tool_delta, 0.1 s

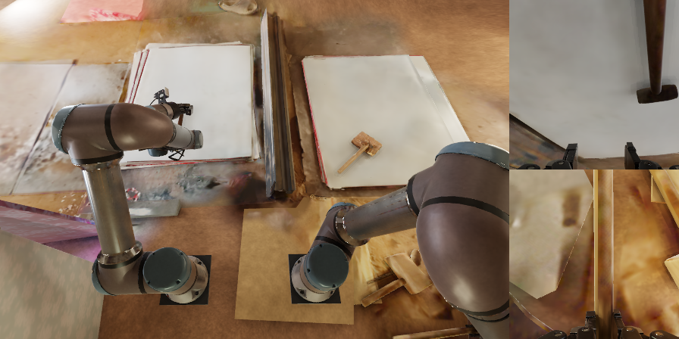R 635 937 -19, -16 99 -1, -11 -1 99, 18. L -347 910 882, 24 61 76, -95 1 30, 46. Camera 1069, -2 86 51, 100 2 0

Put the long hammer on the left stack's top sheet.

R500500499500500500482 L500500500500500500499
